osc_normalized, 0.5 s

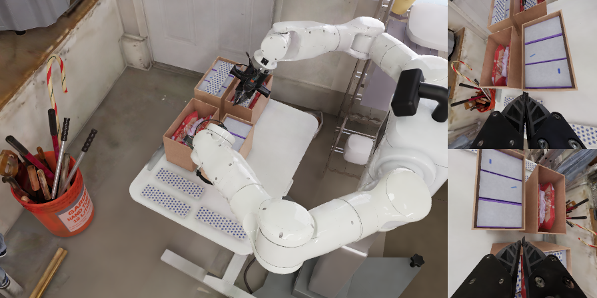R 516 -93 188, 33 32 -89, 93 1 35, 0. L 510 144 192, 34 -40 -85, -93 -2 -36, 0. Camera 144 737 1211, 26 -51 -82, -89 -45 0

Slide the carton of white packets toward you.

[-0.005, 0.010, -0.012, -0.002, 0.004, 0.003, 1.00, 0.000, 0.007, -0.011, 0.001, 0.001, 0.001, 1.00]
